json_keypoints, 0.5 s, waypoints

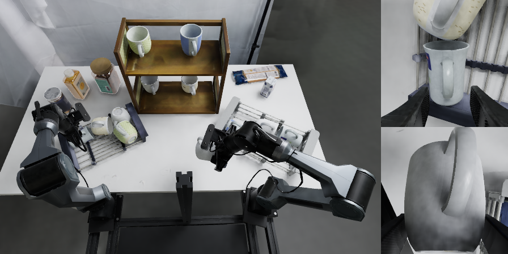R 142 -130 183, 21 24 -95, 91 -40 11, 74. L 262 425 126, 25 12 -96, -80 -54 -27, 40. Camera -162 -22 900, 49 -2 -87, -2 -100 0
{"right": {"points": [116.8, -157.9, 297.2, 99.8, -111.0, 178.4, 185.1, -148.1, 188.5]}, "left": {"points": [232.3, 411.1, 241.7, 238.2, 408.7, 118.2, 286.2, 441.2, 134.5]}}

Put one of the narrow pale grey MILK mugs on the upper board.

{"right": {"points": [115.1, -151.0, 307.7, 118.8, -103.8, 194.2, 167.7, -125.3, 199.5]}, "left": {"points": [232.3, 411.0, 241.6, 238.4, 408.8, 118.2, 285.9, 441.0, 134.3]}}
